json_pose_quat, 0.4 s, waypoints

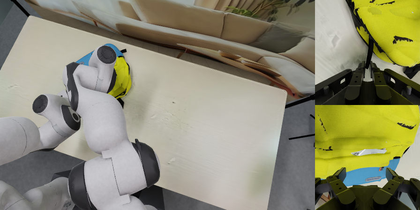R 611 246 107, 5 48 -88, -82 52 23, 85. L 414 219 36, 16 -15 -98, 74 -64 22, 10. Camera 324 -178 1003, 23 7 -97, 28 -96 0
{"right": {"position": [0.611, 0.246, 0.107], "rotation": [0.137, -0.443, 0.862, 0.206], "gripper": 0.085}, "left": {"position": [0.414, 0.219, 0.036], "rotation": [0.101, 0.905, 0.411, 0.041], "gripper": 0.010}}

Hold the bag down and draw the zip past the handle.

{"right": {"position": [0.621, 0.266, 0.124], "rotation": [0.155, -0.529, 0.815, 0.177]}, "left": {"position": [0.413, 0.279, 0.048], "rotation": [0.119, 0.947, 0.296, 0.036], "gripper": 0.000}}
